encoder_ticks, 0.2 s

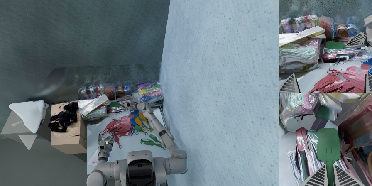R joints -16 -4 -34 -66 -27 -13 47, 676 144 103, 44 66 -61, 88 -18 44, 9. L joints 129 -4 -9 -163 -5 18 -7, 328 265 218, 92 0 -40, 0 -100 0, 119. Camera -123 1 1455, 57 -3 -82, -7 -100 -1
1868,2003,1666,1296,1738,1898,2582,9,3511,1999,1943,197,1986,2249,1970,119

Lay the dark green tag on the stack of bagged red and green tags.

1913,2006,1665,1383,1761,1963,2602,0,3511,1999,1943,197,1986,2249,1970,119
